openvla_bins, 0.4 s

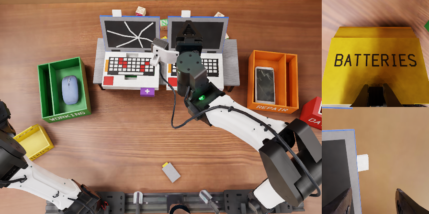R 75 -213 746, 3 -91 41, -1 -41 -91, 45. L -453 78 808, 19 50 84, 82 -55 14, 14. Camera 902, -2 -31 -95

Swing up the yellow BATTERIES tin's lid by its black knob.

128 128 128 128 128 128 120 129 128 128 129 128 129 30
